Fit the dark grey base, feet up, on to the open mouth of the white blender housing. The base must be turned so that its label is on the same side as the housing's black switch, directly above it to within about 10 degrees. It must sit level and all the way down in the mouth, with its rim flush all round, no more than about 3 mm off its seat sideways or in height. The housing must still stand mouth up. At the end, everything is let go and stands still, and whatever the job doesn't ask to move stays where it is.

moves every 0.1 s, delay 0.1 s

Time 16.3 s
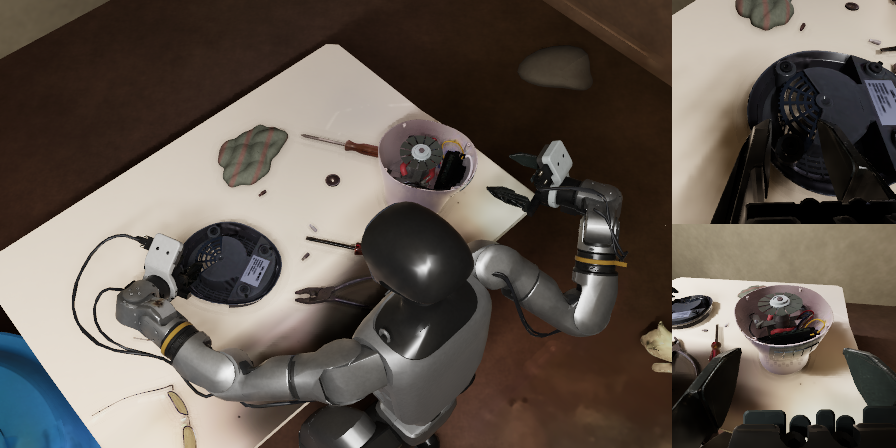C558 R571757435420529553556504582082e599765372 L435787409534555577592499460034e457762347

hold
hold
L499502499500498500500
L499505499500497500500
L499507499500496499500
L500505500
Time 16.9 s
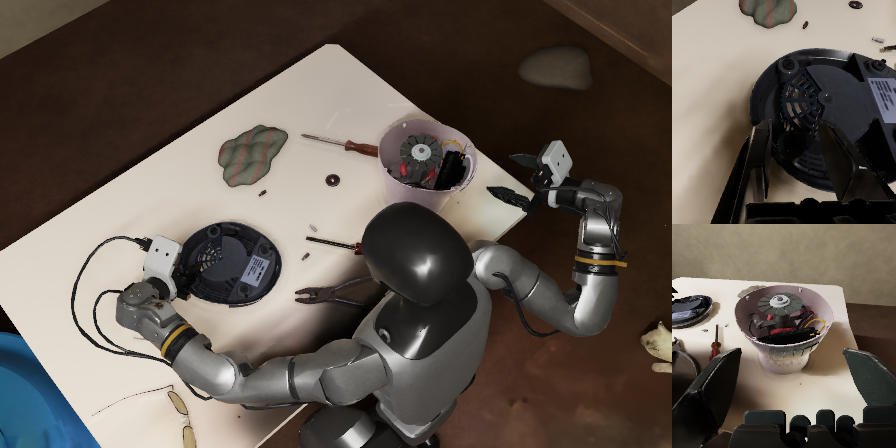C558 R571757435420529553556504582082e599765372 L435788408532555577593499462034e457762346

L500505500
L500507499
L500508499
L500508500
L500509501
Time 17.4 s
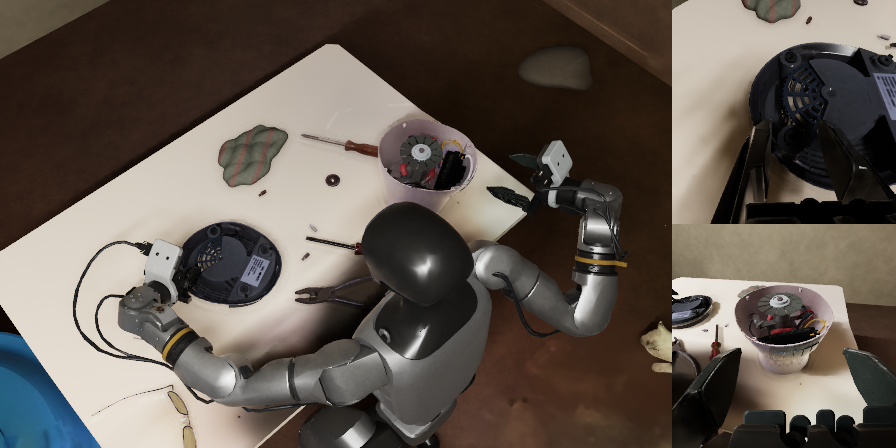C558 R571757435420529553556504582082e599765372 L434790408531554578593499463034e458763345

L500509500
L501511499
L501511499
L501510500
L501507500500500500466
